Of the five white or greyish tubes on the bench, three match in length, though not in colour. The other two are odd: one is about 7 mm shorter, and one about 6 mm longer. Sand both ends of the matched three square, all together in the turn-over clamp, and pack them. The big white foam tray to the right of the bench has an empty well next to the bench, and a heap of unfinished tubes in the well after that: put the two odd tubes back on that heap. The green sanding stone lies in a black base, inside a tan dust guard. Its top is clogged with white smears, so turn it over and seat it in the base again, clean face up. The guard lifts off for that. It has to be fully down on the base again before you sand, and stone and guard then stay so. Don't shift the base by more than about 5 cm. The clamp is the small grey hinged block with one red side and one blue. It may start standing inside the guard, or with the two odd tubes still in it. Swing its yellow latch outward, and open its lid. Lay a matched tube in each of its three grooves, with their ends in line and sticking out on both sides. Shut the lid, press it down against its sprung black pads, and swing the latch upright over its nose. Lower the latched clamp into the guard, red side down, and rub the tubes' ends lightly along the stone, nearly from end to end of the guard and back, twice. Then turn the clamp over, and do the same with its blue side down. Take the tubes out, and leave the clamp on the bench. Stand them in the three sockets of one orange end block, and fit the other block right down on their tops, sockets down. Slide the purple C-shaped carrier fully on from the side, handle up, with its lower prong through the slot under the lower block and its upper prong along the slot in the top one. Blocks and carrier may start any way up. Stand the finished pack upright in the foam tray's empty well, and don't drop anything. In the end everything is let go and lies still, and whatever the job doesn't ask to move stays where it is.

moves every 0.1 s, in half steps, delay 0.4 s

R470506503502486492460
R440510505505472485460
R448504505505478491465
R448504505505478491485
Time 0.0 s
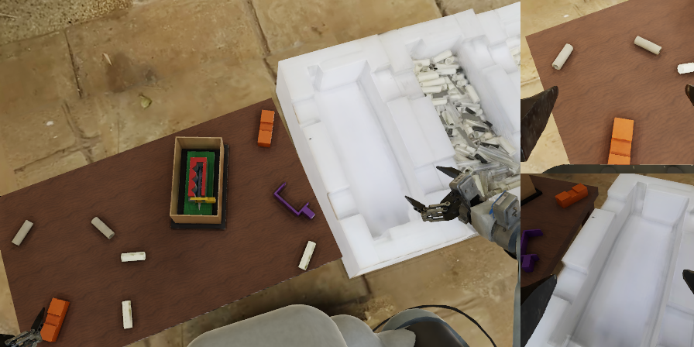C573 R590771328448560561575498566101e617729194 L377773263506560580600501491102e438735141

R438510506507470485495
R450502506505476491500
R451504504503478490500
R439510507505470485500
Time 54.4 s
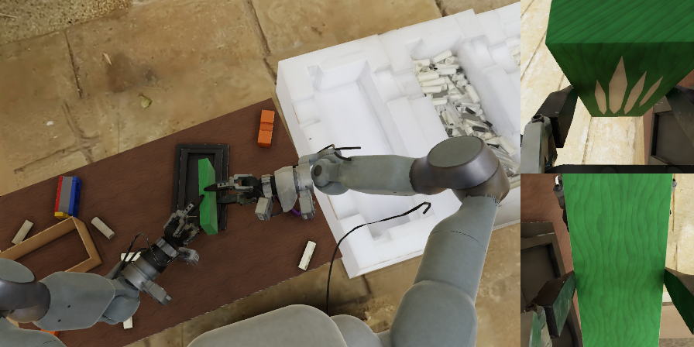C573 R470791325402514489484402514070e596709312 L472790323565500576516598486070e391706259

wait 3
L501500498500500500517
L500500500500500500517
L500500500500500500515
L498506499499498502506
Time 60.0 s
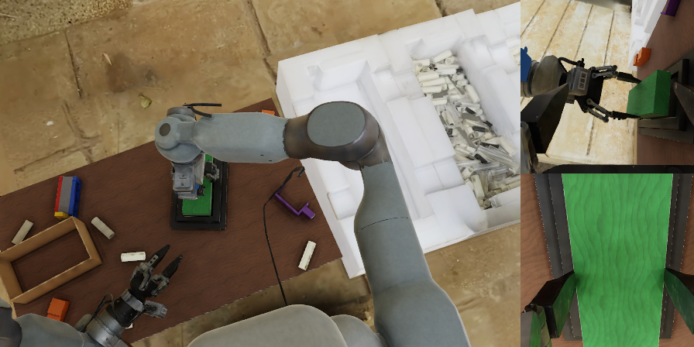C573 R463809340499600502400499501070e541693323 L455789293564499577517598487087e384703248

R503500503 L497510495
L498510493
L498510493
L497510495
L497510495
L498510493
L498510493
L497510495
L497510495
L498510493
L498510493
L497510495
L497510495
L498510493
L498510493
L497510495
L497510495
R500504500 L498510493
R500508500 L498510493
R500510500 L497510495
R501512498e507526498 L497510495
R499512498e507530496 L498510493
R498514493 L498510493
R498508499 L497510495
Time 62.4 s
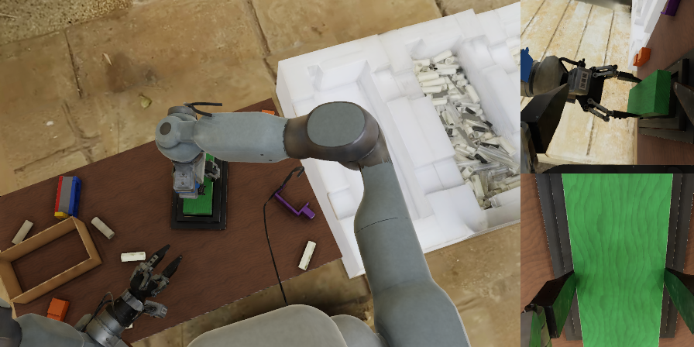C573 R463810340500600502400500502070e541694323 L455789293564499577517598487087e384703248

R498508501 L497510495
R496510499 L498510493
R497510497e504522495 L498510493
R499512498e506526495 L497510495
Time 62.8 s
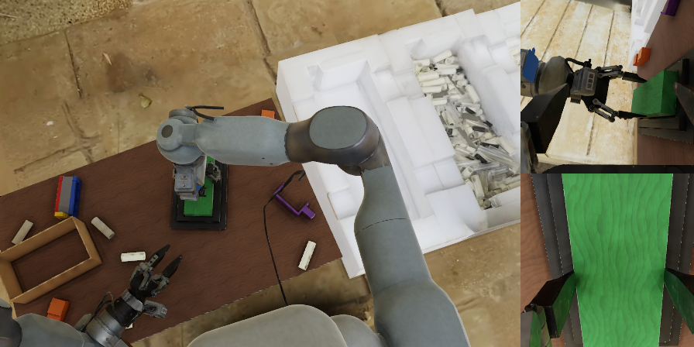C573 R463813340500600502400500502070e542698322 L455789293564499577517598487087e384703248

R499514496 L497510495
R501510498 L498510493
R500500500 L498510493
L497510495
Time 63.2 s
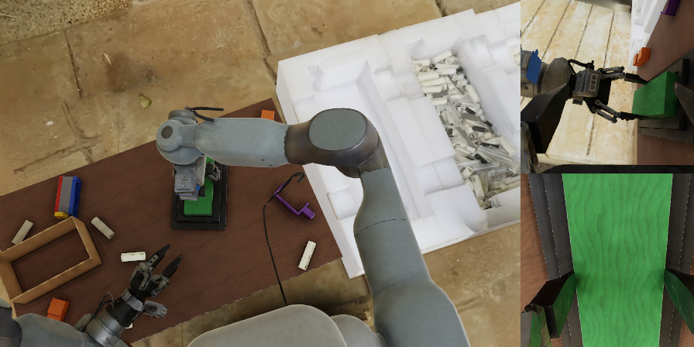C573 R463814340500600502400500501070e542700322 L455789293564499577517598487087e384703248

L497510495
L498510493
R500496500 L498510493
R500492500 L497510495
R500490500 L497510495
R499488498496500499490 L498510493
R499488498494500500490 L498510493
R499496502 L497510495
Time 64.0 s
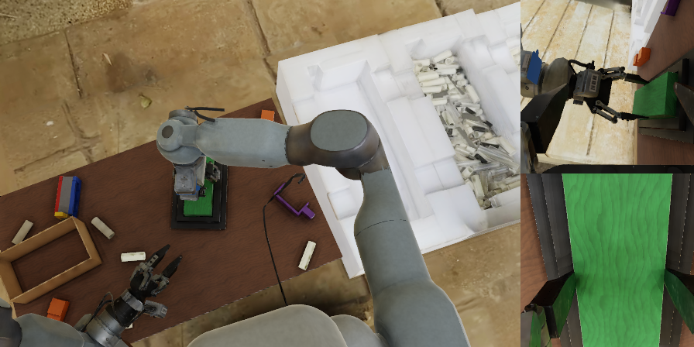C573 R463814340500600501400500501070e543701322 L455789293564499577517598487087e384703248

R498504501 L497510495
R498504501e499514496 L498510493
R498508499e499516496 L498510493
R497510495 L497510495
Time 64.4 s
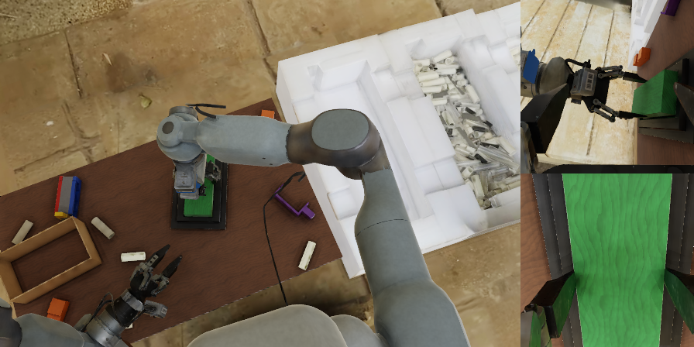C573 R463813339500600498400500501070e543701322 L455789293564499577517598487087e384703248

R500508500 L497510495
R500510500 L498510493
R500512500 L498510493
R501510498 L497510495
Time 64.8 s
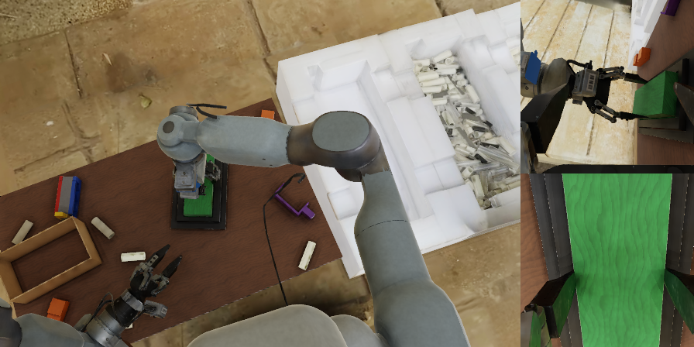C573 R463814340500600499400500502070e543703321 L455789293564499577517598487087e384703248

R501508498 L497510495
R501508498 L498510493
R501508498 L498510493
R500500500 L497510495
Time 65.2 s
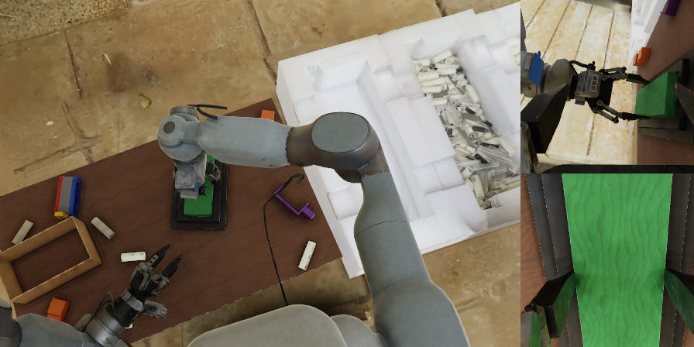C573 R463815340499600498400500502070e543703321 L455789293564499577517598487087e384703248

L497510495
L498510493
L498510493
R500502500500500500517 L497510495
R500502500500500500517 L497510495
R500500500500500500515 L498510493
R499500498500500500505 L498510493
L497510495
L497510495
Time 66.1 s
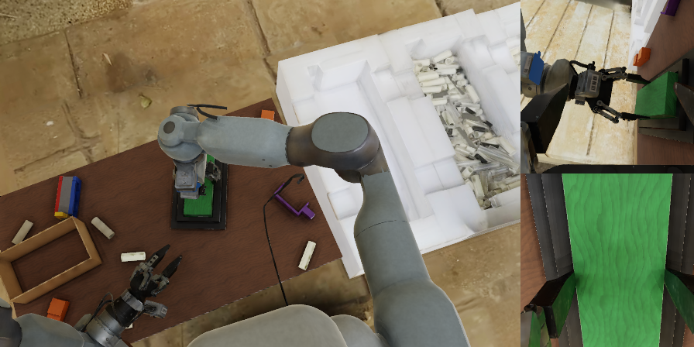C573 R463815340500600498400500502081e543703321 L455789293564499577517598487087e384703248

L498510493
L498510493
L497510495
L497510495
L498510493
L498510493
L497510495
L497510495
L498510493
L498510493
L497510495
L497510495
L498510493
L498510493
L497510495
L497510495
L498510493
L498510493
L497510495
L497510495
L498510493
L498510493
L497510495
L497510495
L498510493
L498510493
R500496500 L474492496485496502460
R500490500 L450476500474492503460
R501488502 L447468503478490504460e451414427
R500484506 L447478503474490503470e452416408
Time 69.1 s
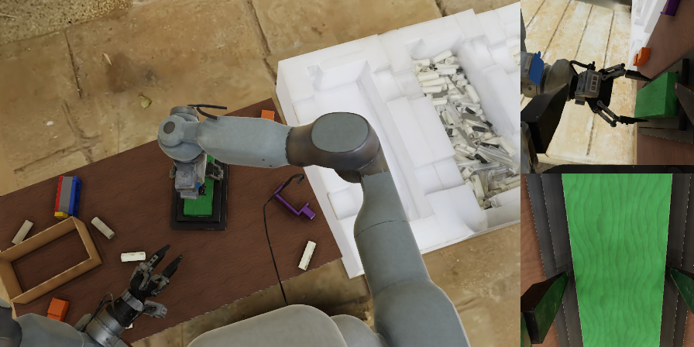C573 R463815340500600499400500502085e543703321 L455789293564499577517598487087e382700247

R502480507 L431482507468486503482
R500484506 L453484509480490502491
R500486506 L453494503479492502500
R502484507 L438508498466490502500e493430454
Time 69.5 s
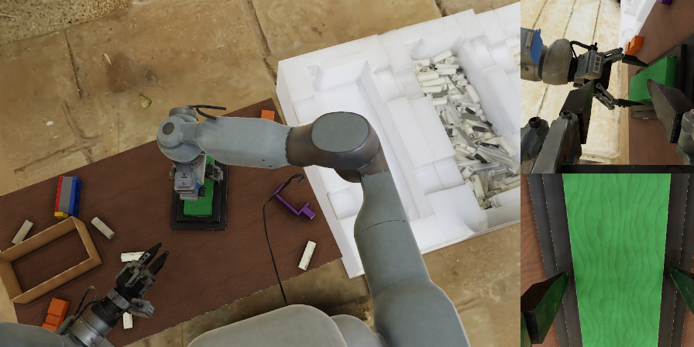C573 R463814339500600498400500501085e543703321 L446785293561512579516595473041e377689240

R500486506 L451502502480492504500e495452461
R500486506 L453500505480490502500
R501486504 L437510500468488503500
R500488506 L456502501480492504500
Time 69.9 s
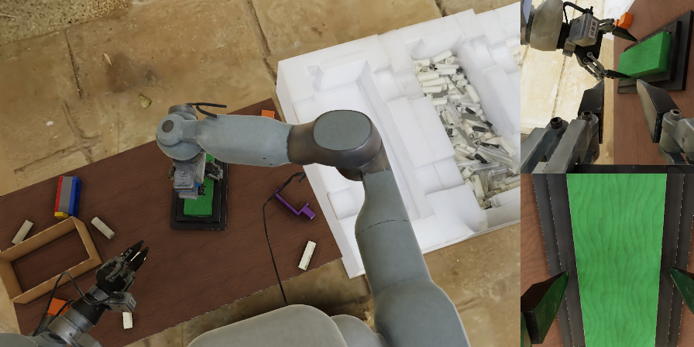C573 R463811339500600498400500501085e543702322 L434783295554530579518587454028e374674230

R502488507 L454502499478494504500
R503486505 L437512494466490502500
R500488506 L453502503480494504500e513456504
R500488506 L452506498480492504500e515460500
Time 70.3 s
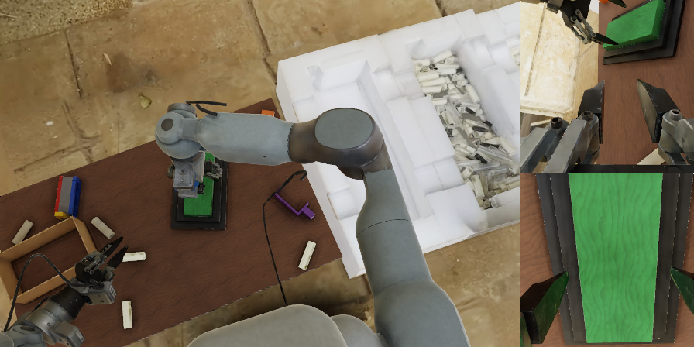C573 R463809339500600498400500501085e544701322 L424782297548541578520581445028e375662227

R503486505 L434510497468486503500
R500488506 L451502502478494504500
R500490506 L450502500480494504500e519466508
R501490504 L433512493468488503500e522462511
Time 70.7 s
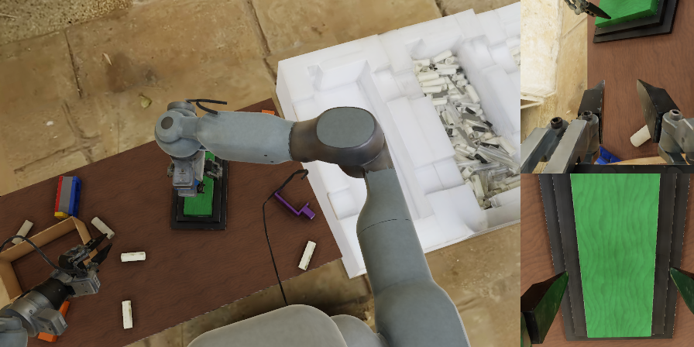C573 R463808339500600498400500501085e544700322 L416783297544553572523571434028e379653230

R500490506 L449500503480494504500
R500490506 L449500503480494504500
R502490507 L435510495468488503500e518476510
R502490507 L450504500477494506500e501486484
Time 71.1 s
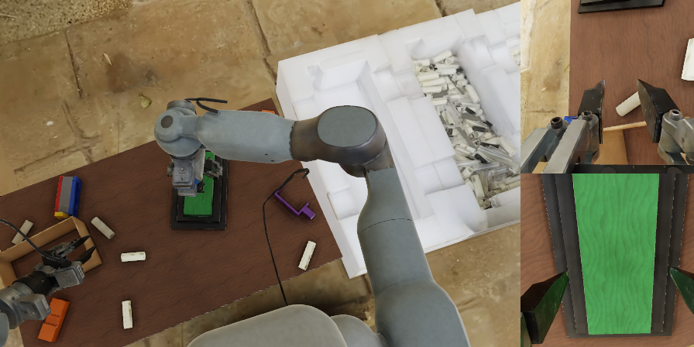C573 R463807339500600498400500501085e545699322 L404784298537569563529555422028e383644234

R503490505 L448498507480492504500
R501490504 L437504502470488502500
R500492506 L448502505480494504500e496500493
R500494506e499484504 L448506501478494504500e485510479
